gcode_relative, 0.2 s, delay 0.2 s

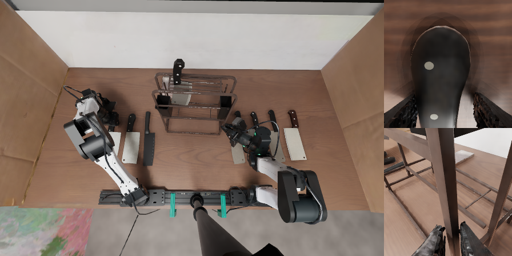R 312 -124 136, 65 72 -26, 74 -67 0, 11. L 378 456 14, 8 -2 -100, -6 -100 2, 49. Camera -8 39 895, 38 -1 -93, 0 -100 1

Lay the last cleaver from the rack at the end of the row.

T1 G91 G1 X0.0 Y0.0 Z0.0 A0.0 B0.0 C0.0 S0.0
T2 G91 G1 X-4.2 Y-6.0 Z42.4 A-0.5 B-1.0 C-0.1 S49.1
